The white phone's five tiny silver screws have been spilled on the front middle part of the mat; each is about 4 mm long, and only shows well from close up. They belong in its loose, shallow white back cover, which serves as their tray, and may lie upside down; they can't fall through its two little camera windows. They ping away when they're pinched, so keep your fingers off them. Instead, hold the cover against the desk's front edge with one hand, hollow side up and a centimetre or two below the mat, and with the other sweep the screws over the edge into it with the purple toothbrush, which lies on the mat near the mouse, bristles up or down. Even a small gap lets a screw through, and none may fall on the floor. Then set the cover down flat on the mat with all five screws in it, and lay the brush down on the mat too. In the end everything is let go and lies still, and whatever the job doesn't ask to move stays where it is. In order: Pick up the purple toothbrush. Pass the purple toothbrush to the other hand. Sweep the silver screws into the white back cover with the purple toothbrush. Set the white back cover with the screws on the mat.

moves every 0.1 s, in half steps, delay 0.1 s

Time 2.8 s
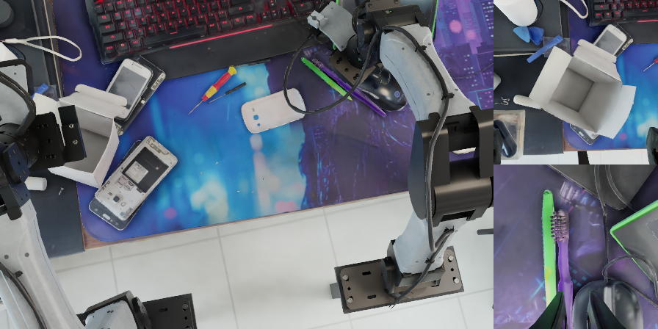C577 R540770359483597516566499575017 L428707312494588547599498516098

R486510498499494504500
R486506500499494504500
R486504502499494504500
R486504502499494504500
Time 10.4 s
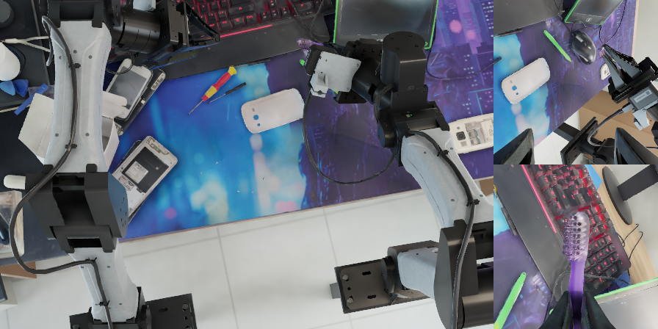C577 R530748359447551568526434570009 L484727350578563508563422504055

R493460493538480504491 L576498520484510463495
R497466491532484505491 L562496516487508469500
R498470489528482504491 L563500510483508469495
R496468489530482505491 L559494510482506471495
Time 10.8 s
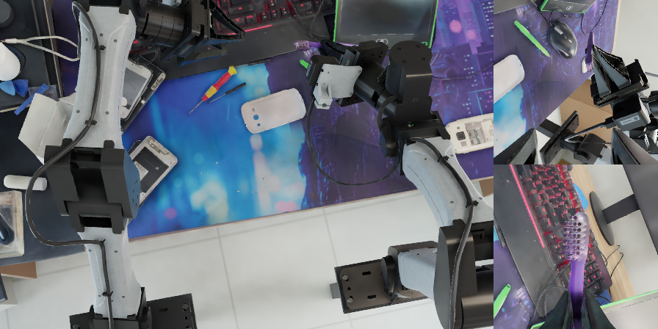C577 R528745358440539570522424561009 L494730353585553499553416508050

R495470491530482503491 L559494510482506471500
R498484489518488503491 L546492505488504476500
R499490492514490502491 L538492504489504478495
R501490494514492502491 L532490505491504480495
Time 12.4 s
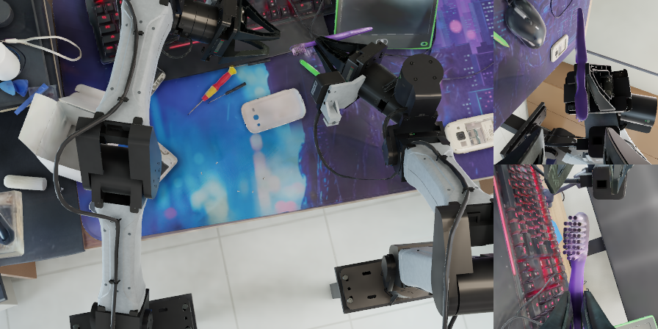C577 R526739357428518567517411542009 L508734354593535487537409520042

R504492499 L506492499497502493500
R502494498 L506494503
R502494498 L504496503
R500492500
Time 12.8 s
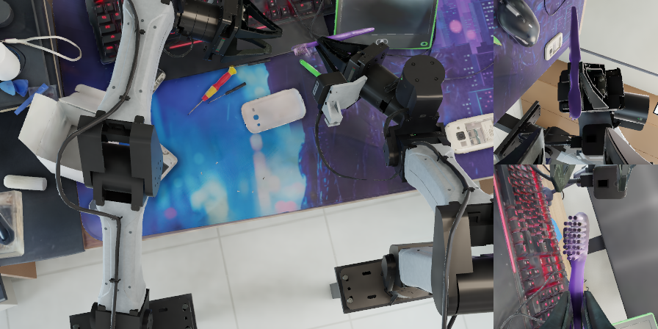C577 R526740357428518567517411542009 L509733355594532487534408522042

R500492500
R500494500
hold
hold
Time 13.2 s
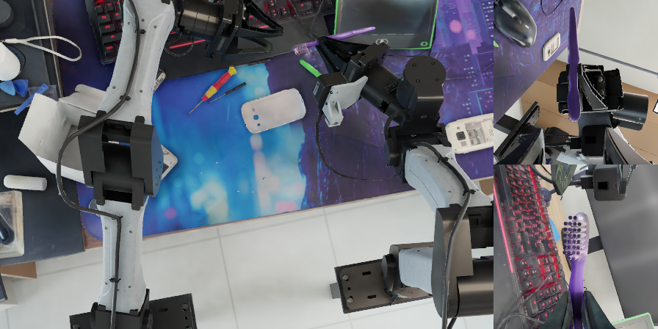C577 R526739357428517567517410541009 L509732355594531487533408520042

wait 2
L519508495
L534512493
L541514482494500501500
L534494477491498503500
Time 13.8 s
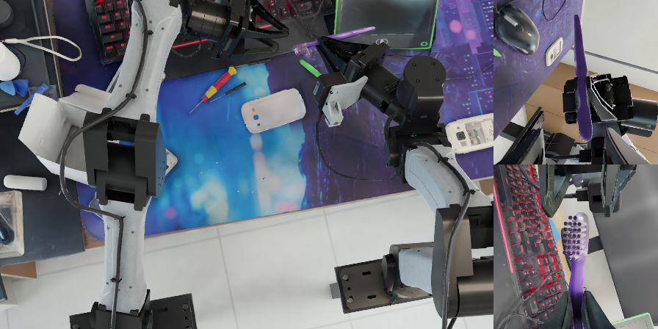C577 R526739357428517567517410541009 L513737356594531486533407517042

L520476479493498503500
L513470482
L510474485
L512478486
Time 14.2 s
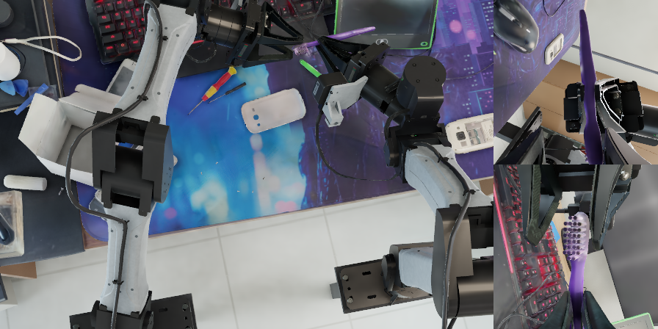C577 R526739357428517567517410541009 L518739354594531485533408520042

L512480486
L512480486
L510480485
L504478487
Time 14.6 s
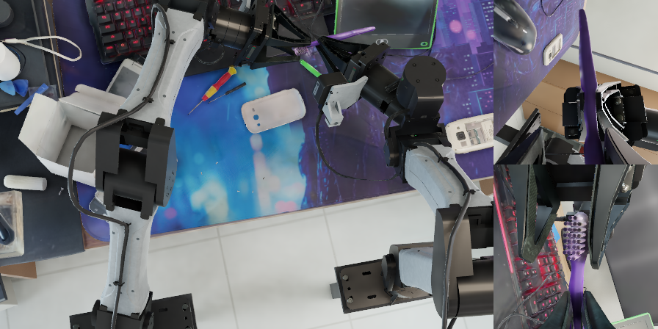C577 R526739357428517567517410541009 L521740354594530484533408520042

L500476490
L495476491
L495476493504496503500
L495476491504496503500
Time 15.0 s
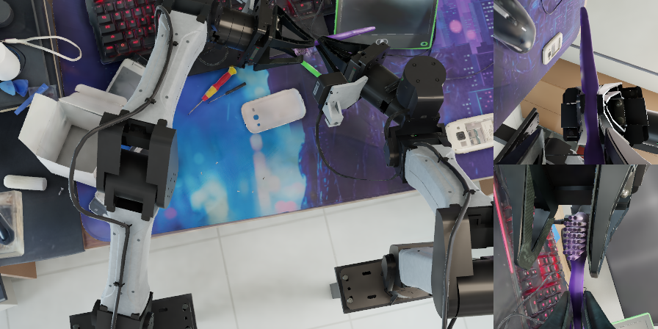C577 R526739357428517567517410541009 L522740353594530484533408521042

L495476491
L495476493
L496488497
hold
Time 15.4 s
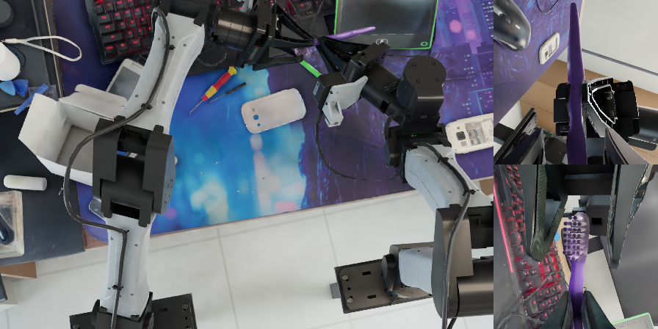C577 R526739357428517567517410541009 L521736352594531486533408520042

L498508500
L500506500
hold
hold
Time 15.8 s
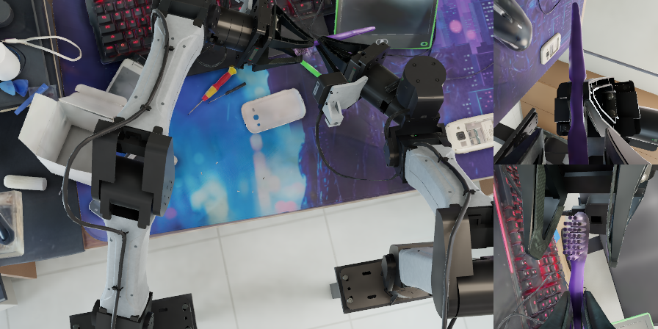C577 R526739357428517567517410541009 L521737352594532486534408521042

hold
L500498500500500500486
L502496502500500500486
L502496502500500500467
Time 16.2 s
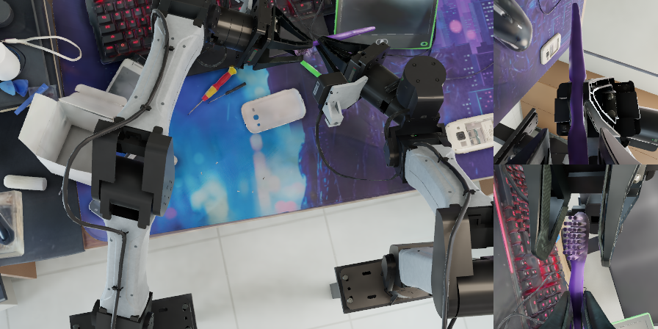C577 R526739357428517567517410541009 L521737352594532486534408521031

L502496502502500500473
L500498502502500500491
L500498502502500500491
L500498502502500500491
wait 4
R500498502500500500532
R500498502500500500532
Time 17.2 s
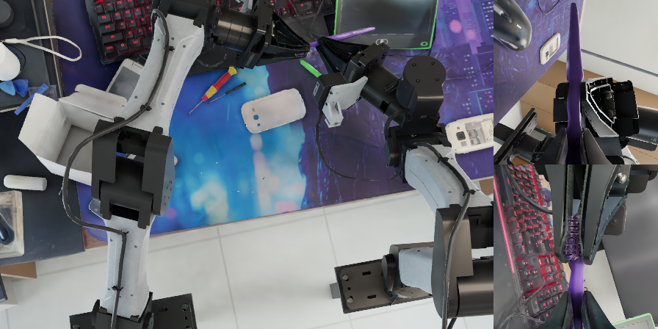C577 R526739357428518567517411541013 L521737352594531486534408521011

R502498502500500500522
L502496500
L502494500
L502496500
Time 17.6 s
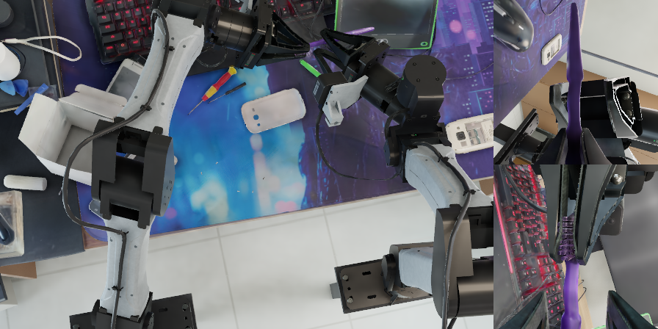C577 R526739357428517567517410541039 L521737352594532486535409521011

R514498486 L502496500
R529496472 L502496500
R535494457494496499500 L496498497508504499491
R531508444484492499500 L492500497516508501491
R517516448476488500500 L485506493528514503491
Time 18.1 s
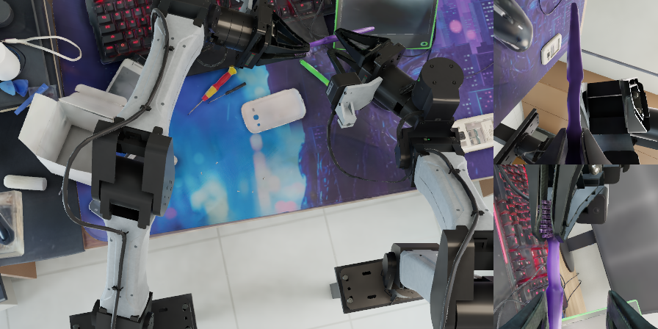C577 R532735354430518569518411542039 L521736352594532486535408519011

R505514456471484501500 L479516494542518505491
R490506474469482503500 L476530496550522506491
R484492489473482504500 L472540497551524508491
R481492495473484504500 L467544501553524509491
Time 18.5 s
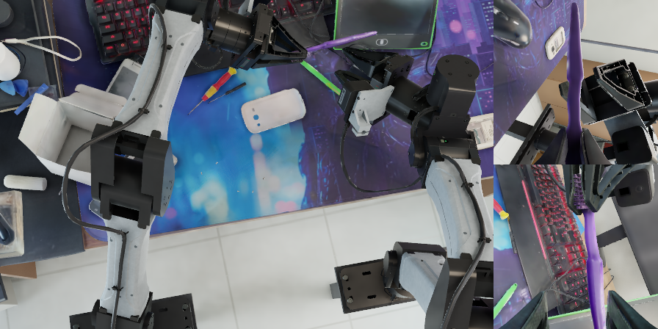C577 R534738348427531561517422560039 L520734348591537483537407499011

R478504496469484503500 L465550504553522509491
R478510496467484503500 L463552502551522510491
R476510498467484503500 L464550496547524510491
R474508498467482503500 L463548490545524511491
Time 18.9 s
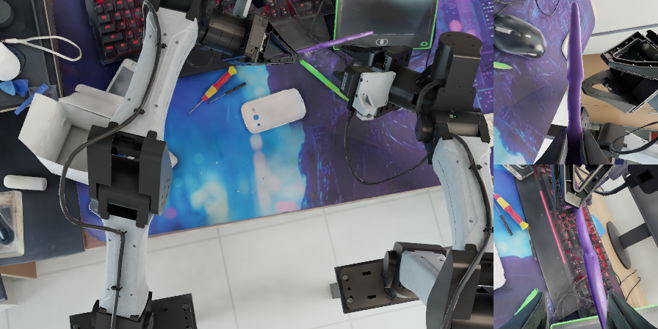C577 R533737348424541550515436575039 L516736348588544484538413468011

R472508496467482505500 L461544488547524512491
R472508496469482505500 L460538485547522512491
R471510493467482505500 L460526485549522510491
R471510493466482507500 L460520485551524510491
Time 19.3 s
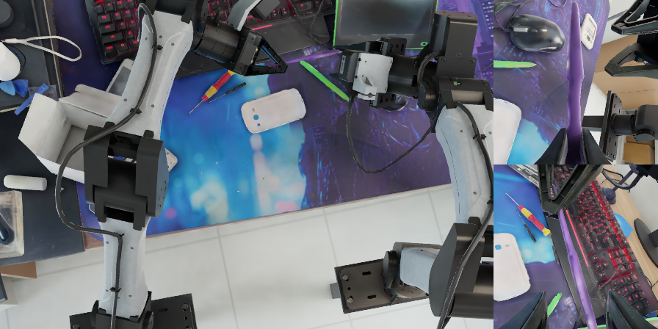C577 R531737348421549537512453588039 L512741347584552485536425445011

R471510493466482507500 L460524485549524510491
R471510493466482507500 L462528486549524510491
R471510493466482507500 L460532485547524512491
R471512493466482507500 L460530483547524512491
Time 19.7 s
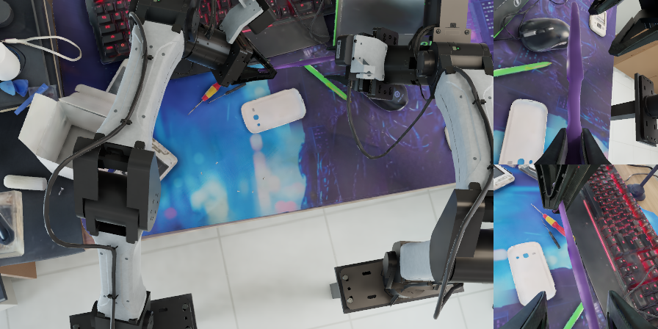C577 R529738348419555521507473596039 L508742345581558490530444423011

R471514493466484509500 L460528483547522512491
R469516491466484509500 L460528483545522511491
R469518489466484509500 L460528483543522511491
R475514492478488509500 L470526487529516509491
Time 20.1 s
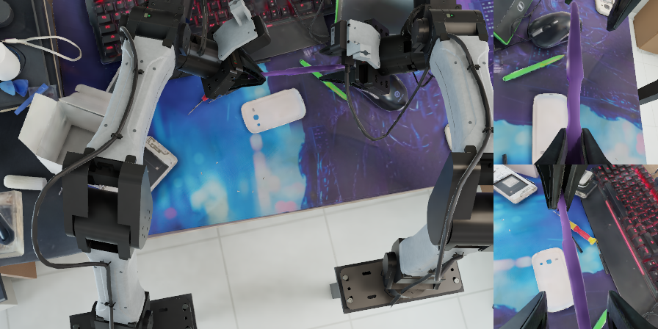C577 R527739347417556505502493600039 L503744343578563497522468408011

R475514494480488509500 L470528485525514508491
R473512490476488508500 L472526485525514508491
R471516491474488508500 L470526485525514508491
R471518489474490508500 L472524487525514508491
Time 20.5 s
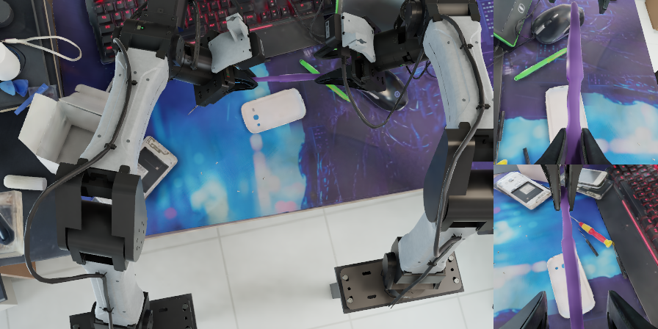C577 R525741346417555495498506600039 L501745342576565501514486402011

R473518490476490508500 L472526485525512508491
R474516488474490508500 L472526485523512508491
R475516490481492507500 L476524484515510507491
R479512493489494506500 L482522489507506505491
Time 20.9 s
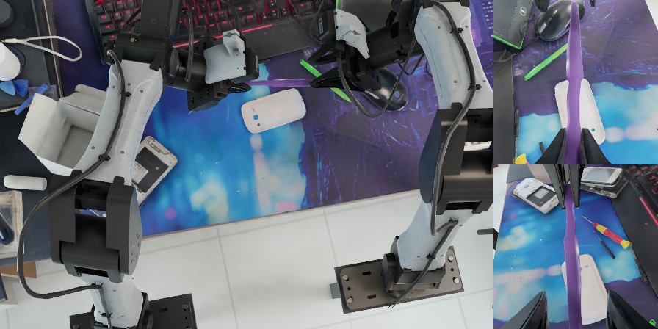C577 R523742345417553486494518598039 L498746341574567506507502400011

R483508493493494507500 L485522490
R485506493493496507500 L485520490
R485508495493496507500 L487520490
R485510493493496507500 L487518492
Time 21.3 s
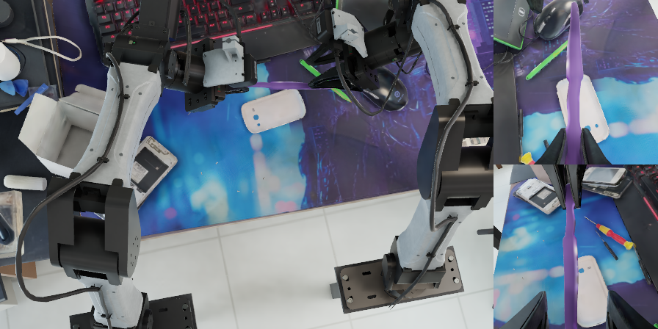C577 R522742345416553484493519598039 L497747341574567507504505400011

R489508494493496505500 L491514494
R492504497 L494508497
R496500499 L496506497
L498504498
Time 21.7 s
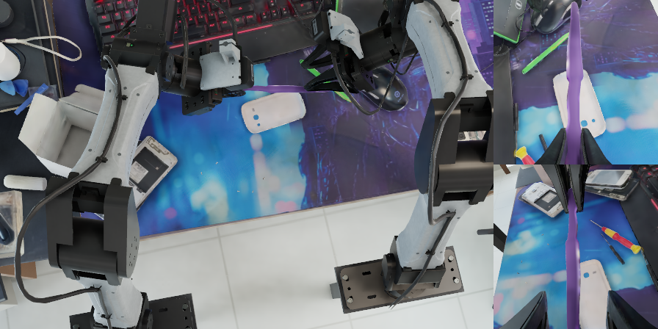C577 R521744344416550481491522597039 L496749340573568506505504400011

hold
hold
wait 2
R483512493
R471518489498502498500
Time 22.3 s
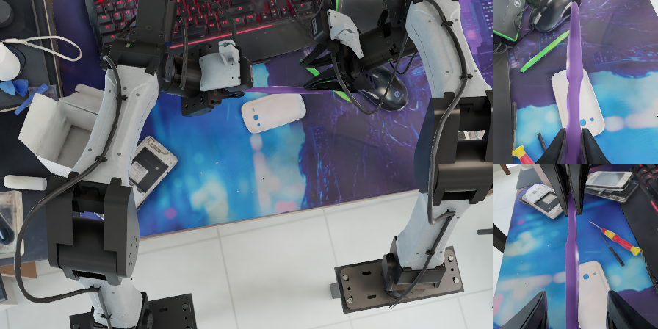C577 R520743344415550481491521597039 L496749340573568506505503400011

R465524480494502497500
R472518473490506496500
R481506477492506497500
R485498479494506497500
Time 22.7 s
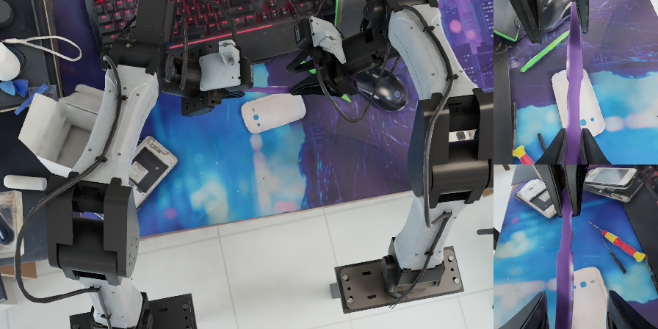C577 R515748344416551480489520597039 L496749340573568506505503400011

R487498482496506499500
R489502482496504499500
R489502482494504499500
R488500484
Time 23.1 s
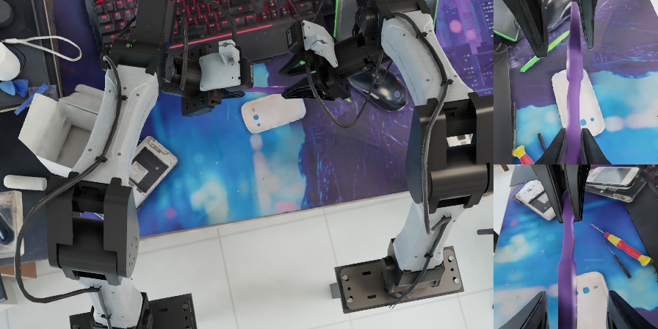C577 R512749343416551481490521597039 L496749340573568506505503400011

R489500482
R493498483
R498494486
R502492488
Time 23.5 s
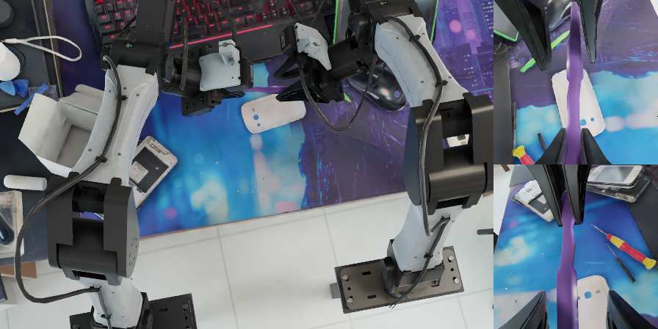C577 R510751342417551480491523597039 L496749340573568506505503400011

R502490488
R502490488
R502492488
R501492492
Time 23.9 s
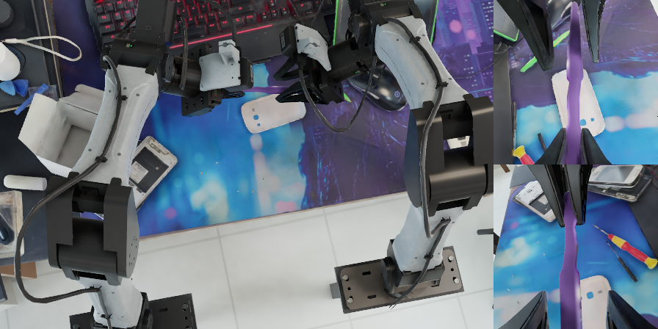C577 R510750341416551480491523597039 L496749340573568506505503400011

R501498494
hold
hold
hold
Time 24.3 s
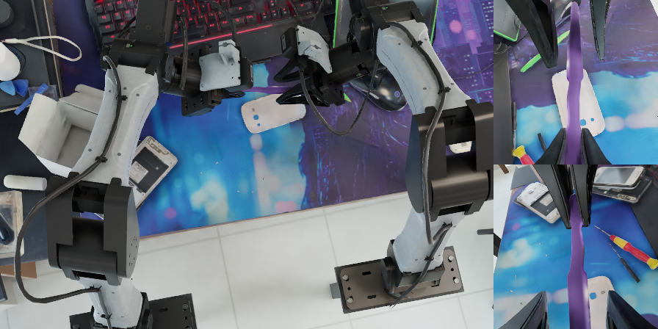C577 R510750340416551481492523597039 L496749340573568506505503400011

hold
hold
R500500500502500500460
R500500500502500500460
R500498500500500500484
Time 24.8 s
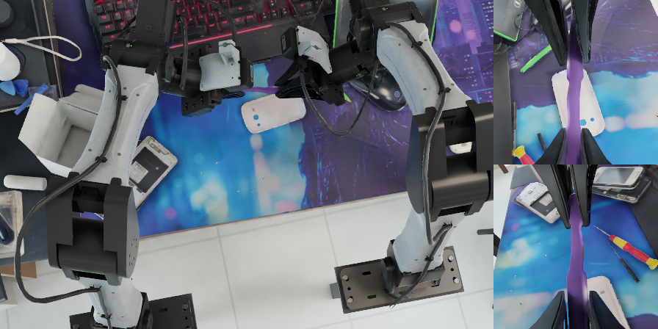C577 R510750341416551481492522597014 L496749340573568506505503400011

R500498498498500500488
R500498500498500500488
R500500500500500500488
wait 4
L500500500500500500540
L500500502500500500540
L500500500500500500527
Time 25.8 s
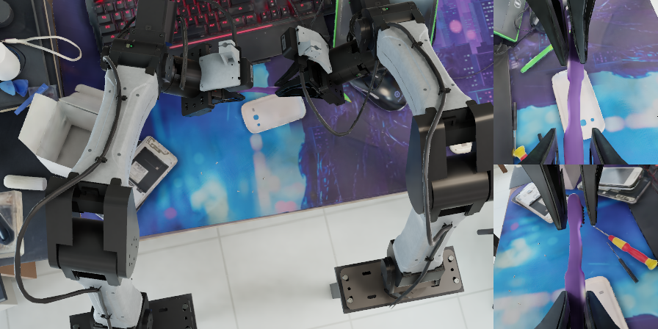C577 R510750341416551482492522597012 L496749340573568506505504400037

hold
hold
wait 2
R528504503
R554508503
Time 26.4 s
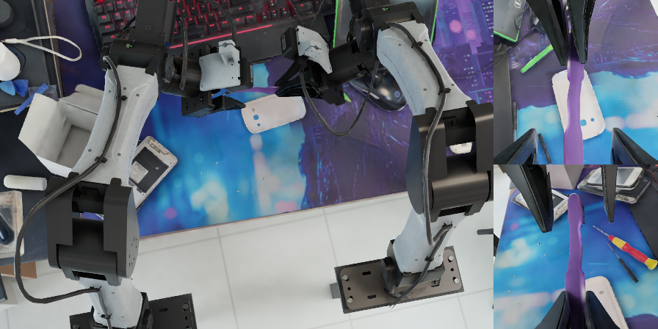C577 R510750340416551481492523597012 L496749340573568506505504400051

R577512513511498498490
R589516525521496493490
R571518526524494492490
R575522526527490486490 L506520499497492504511
